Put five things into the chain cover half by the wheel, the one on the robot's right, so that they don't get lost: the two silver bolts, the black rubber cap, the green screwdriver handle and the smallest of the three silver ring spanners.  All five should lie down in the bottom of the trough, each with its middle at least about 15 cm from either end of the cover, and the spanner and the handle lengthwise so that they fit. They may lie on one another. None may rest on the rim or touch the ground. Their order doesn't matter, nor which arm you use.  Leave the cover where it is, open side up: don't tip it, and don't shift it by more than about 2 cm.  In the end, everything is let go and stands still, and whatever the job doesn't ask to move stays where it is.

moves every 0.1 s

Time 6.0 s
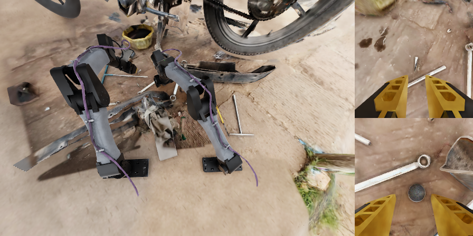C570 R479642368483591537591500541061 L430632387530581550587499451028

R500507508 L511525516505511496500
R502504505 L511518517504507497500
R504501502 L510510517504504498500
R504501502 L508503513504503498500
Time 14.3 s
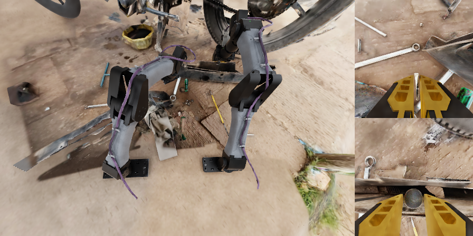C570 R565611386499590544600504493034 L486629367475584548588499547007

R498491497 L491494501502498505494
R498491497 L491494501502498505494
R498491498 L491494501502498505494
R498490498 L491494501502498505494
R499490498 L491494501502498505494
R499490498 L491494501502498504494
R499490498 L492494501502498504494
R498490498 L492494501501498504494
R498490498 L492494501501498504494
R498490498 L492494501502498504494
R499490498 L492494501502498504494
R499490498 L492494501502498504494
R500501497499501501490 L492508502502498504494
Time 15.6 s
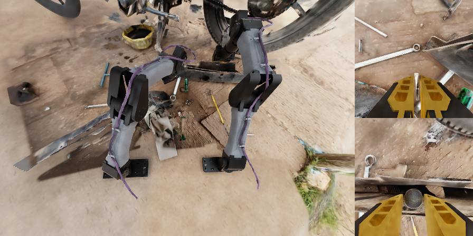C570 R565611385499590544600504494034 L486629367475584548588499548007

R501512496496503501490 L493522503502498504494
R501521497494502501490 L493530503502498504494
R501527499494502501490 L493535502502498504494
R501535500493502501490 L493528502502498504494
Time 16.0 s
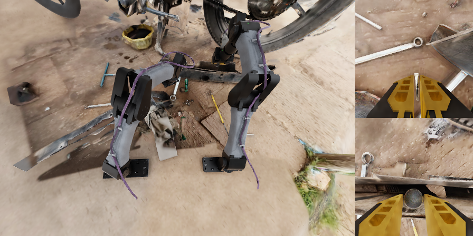C570 R565615385499591541600504494034 L486638366474585546588501548007

R501537500493501501490 L494518504504498503494
R501532501494501501490 L495510506505498503494
R501526502496502501490 L494505505504498503494
R501519503498502501490 L494503504504498503494
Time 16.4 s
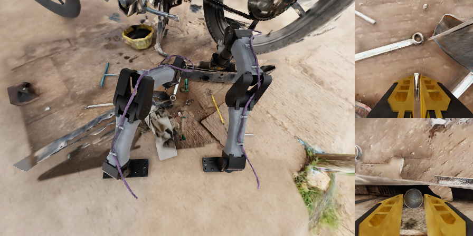C570 R565624385499593536600504494034 L486642366474584547588501548007

R501515502 L493502502503498504494
R501514502 L493501502503498504494
R501516503 L493501502503498504514
R501513505500503500490 L493501501503498504512
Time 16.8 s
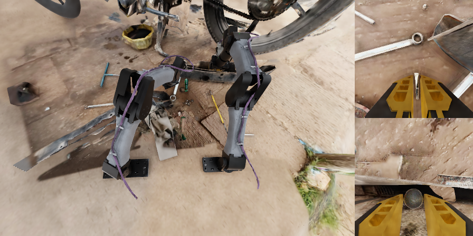C570 R565627384499594534600504493034 L486642367474584547588500548013

R502512506 L492501501503498504509
R502514506 L492501501502498504500
R502514506 L493500501502498504500
R502514505 L493500501502498504500
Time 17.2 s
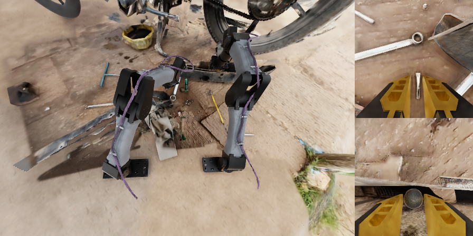C570 R565627385499594534600504493034 L486642367474584547588500548018

R502513504 L493500501502498504500
R502512504 L493499501502498504500
R502512503 L493499501502498504500
R502511503 L493500501502498504500
R502511503 L493500501502498504500
R502511503 L493500501502498504500
R502511503 L493500501502498504500
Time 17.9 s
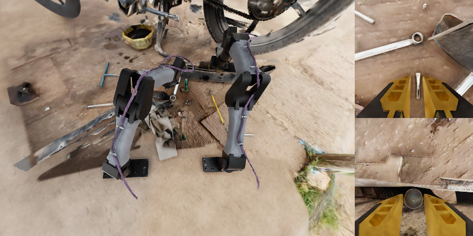C570 R565628385499594534600504493034 L486642367474584548588500548018

R502511503 L493499501502498504500
R502511503 L494500501502498503500
R502511503 L495501501502499502500
R502511503 L496501500
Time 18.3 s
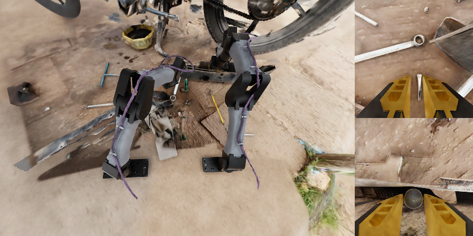C570 R565628385499594534600504493034 L485642367472583548587501549018

R502511503 L496501500
R502511503 L497500501
R502511503 L497500500
R502510502 L497500500
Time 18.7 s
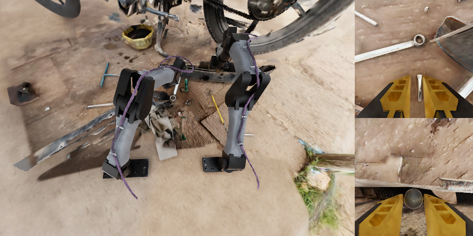C570 R565628385499594535600504493034 L485642367472583549587501549018

R501510502 L497500500
R502510502 L497500500
R502510502 L497500500
R502510502 L497500500
R502510502 L497500500
R502510502 L497500499
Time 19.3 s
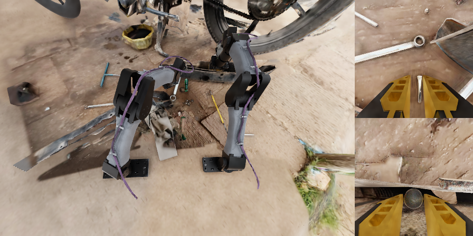C570 R565628385499594535600504493034 L485642367471582549587501549018

R501510502 L498500499
R502510502 L498500498
R501510502499502500514 L498500498
R501510502499502500508 L498500498
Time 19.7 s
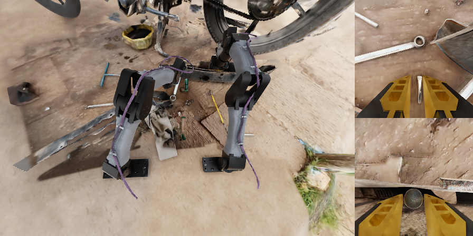C570 R565628386499594535600504493039 L485642368471582550587501549018

R501510502499502500507 L498500498
R501506501 L498500498
R501504501 L498500498
R501504501 L498500498
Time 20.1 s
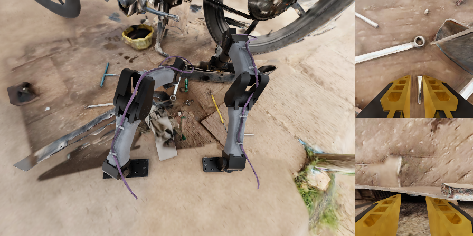C570 R565629386499594534600504493042 L485642368471582550587501549018

R501504501 L499500498
R501504501 L499500498
R501504501 L499500498
R501504501 L499500498
R501504501 L499500498
R501504501 L499500498
R501504501 L499500498
R501504501 L499500498
R501504501 L499500498
R501504501
R501504501
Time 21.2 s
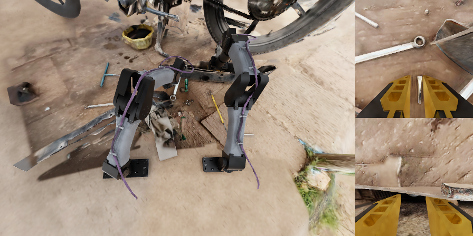C570 R565629386499594534600504492042 L485642368471582550587501549018

R501504501
R501504501
R501504501
R501493502502501500500 L501490499
R501482503504501500500 L501480499
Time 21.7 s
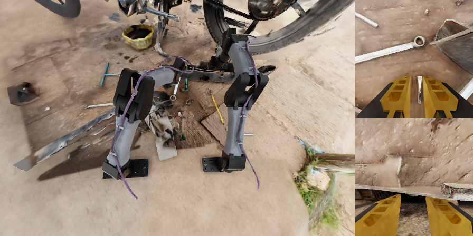C570 R565629386499594534600504492042 L485642367471582550587501549018

R501464504507501500500 L501468500
R501446505511501499500 L501457501
R501424505515502499500 L503437506
R501404503519501499500 L506418510505500497500
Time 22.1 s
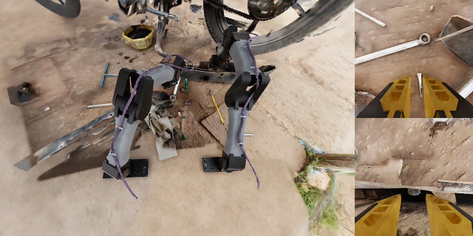C570 R565624387499593538600504492042 L483638365468584544587507549018

R488395497520499499500 L492409510505499496500
R476397489519496499500 L476410505503499495500
R454426480512491498500 L450432496498498494504
R433454476505486498500 L428452494495498493500
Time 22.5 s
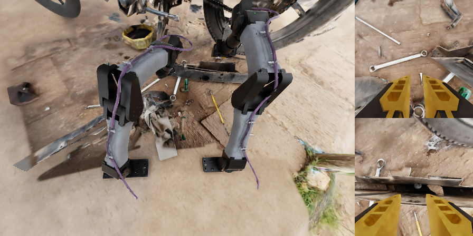C570 R558601383497587549600505497042 L476617365471585544586503550020

R420475474501483497493 L420467492493498493505
R419484471498483497493 L424477491492500493500
R426484467497484496494 L439484492492502492505
R431477466498485496500 L450488492493503491500
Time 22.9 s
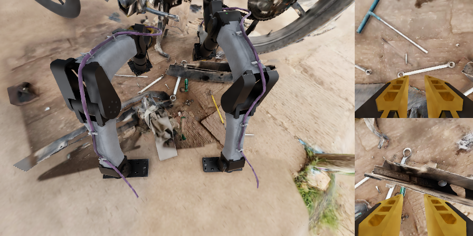C570 R533602377490589544599504515034 L451614363473591533583504556025

R434480465498484496500 L465500494495504492500
R433485466497483496500 L476509496498504493500
R440506468495484495500 L490515499500504495500
R446525470494485494500 L500514507503503496500
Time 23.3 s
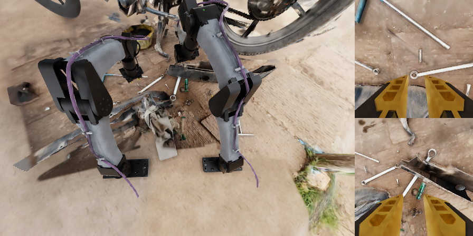C570 R506598367482590540594503534033 L439622355479596519583508555027

R460544473492486493500 L504505516508502496500
R468549481493487494500 L503503520509501497500
R474541491499490497500 L502500519509501497500
R476535497502492499500 L501495519508501498500
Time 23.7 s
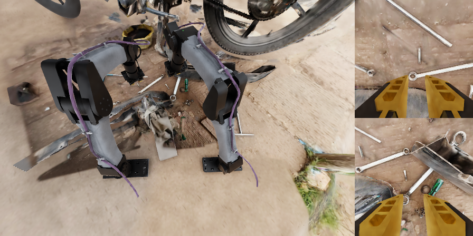C570 R497615359484595528590502544033 L440626355481596520584506554027

R479531498503494500500 L501494518508501498500
R479519501505495501500 L500493517507501499500
R482513503505495501500 L500493516507501499500
R485510503505496501500 L500493516507501499500
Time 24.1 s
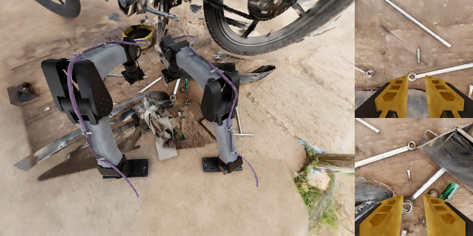C570 R493623358484595528588502547033 L440626356481596520584505554027

R490507502504497500500 L500493516507501499500
R494506500502497500500 L500493515507500499500
R495501500502498500500 L500493515507500499500
R496500500 L500493515506500499500
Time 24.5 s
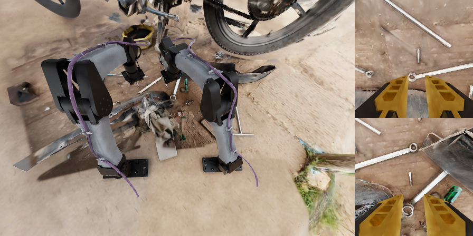C570 R491625359482594530588502547033 L440626356481596521584505554027

R497501499 L500492515507500499500
R497500498 L500492516507500499500
R497500498 L500492515507500499500
R497500498 L500492515507500499500
R497500498 L500492516507500499500
R497500498 L500491516507500499500
R497500498 L500491516507500499500
R497500498 L500491516507500499500
R497500498 L500491516507500499500
R498500498 L500491516507500499500
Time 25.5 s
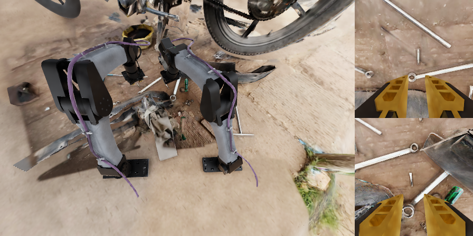C570 R490626359482594530588502548033 L440626356481596521584505554027

L500492515506500499500
L500492512505500499500
R500497501 L500493510504500499500
R500497501 L499495507503500499500
